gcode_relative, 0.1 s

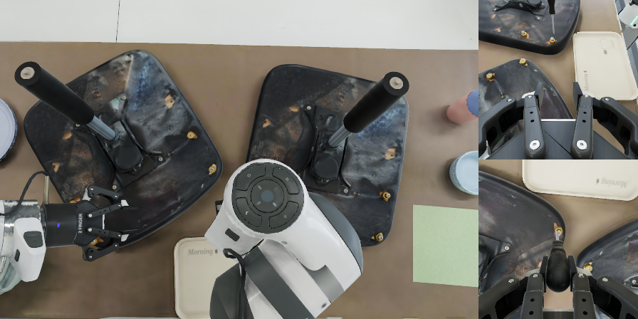R 457 -18 239, -1 -1 -100, -15 99 -1, 26. L 422 224 231, 5 -73 -68, -100 -7 0, 45. Camera 450 15 874, 15 -1 -99, 1 -100 1

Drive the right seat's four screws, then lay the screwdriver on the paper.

T1 G91 G1 X-0.1 Y0.0 Z-0.4 A0.0 B0.0 C0.0 S0.0
T2 G91 G1 X0.0 Y0.0 Z0.0 A0.0 B0.0 C0.0 S44.6
